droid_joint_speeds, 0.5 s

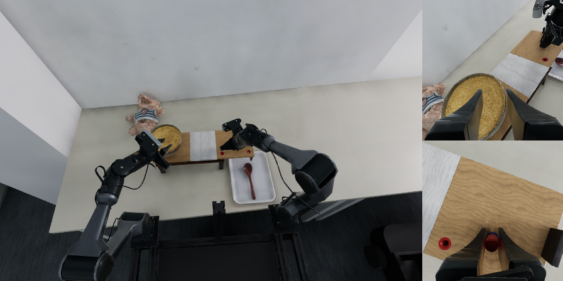R joints 35 85 -55 -10 41 23, 296 -121 154, 37 12 -92, 30 -95 0, 14. L joints -8 49 -37 -49 35 76, 251 163 283, 68 -55 -49, -71 -66 -24, 29. Camera -185 5 1000, 52 -2 -86, -9 -100 -3

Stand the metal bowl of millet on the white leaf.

[0.05, -0.08, -0.29, 0.02, 0.38, -0.01, 1.00, 0.34, 0.38, -0.39, 0.35, 0.33, -0.66, 0.70]
